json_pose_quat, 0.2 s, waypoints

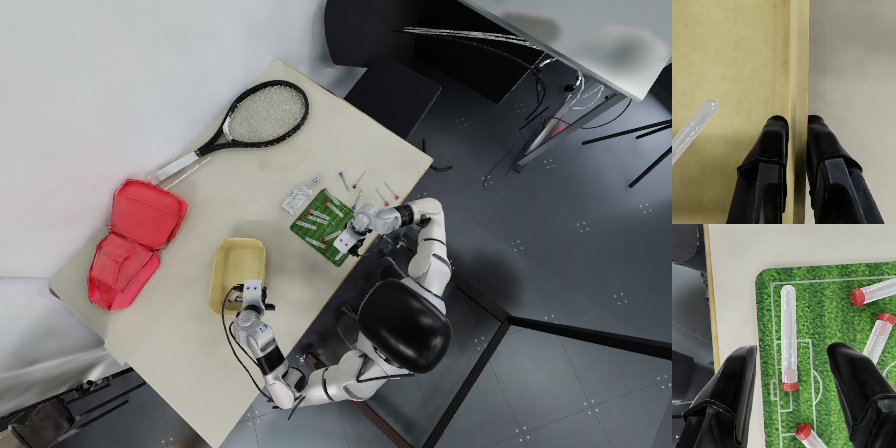R 212 -99 58, 2 50 -87, 100 -7 -1, 41. L 344 179 51, 38 -39 -84, -80 -59 -9, 5. Camera 162 23 880, 15 -19 -97, -79 -61 0
{"right": {"position": [0.212, -0.099, 0.058], "rotation": [0.180, -0.706, -0.659, -0.186], "gripper": 0.041}, "left": {"position": [0.344, 0.179, 0.051], "rotation": [0.089, 0.848, -0.446, 0.272], "gripper": 0.005}}

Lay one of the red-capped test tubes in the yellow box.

{"right": {"rotation": [0.181, -0.706, -0.660, -0.186], "gripper": 0.040}, "left": {"position": [0.325, 0.180, 0.051], "rotation": [0.101, 0.832, -0.475, 0.268], "gripper": 0.000}}
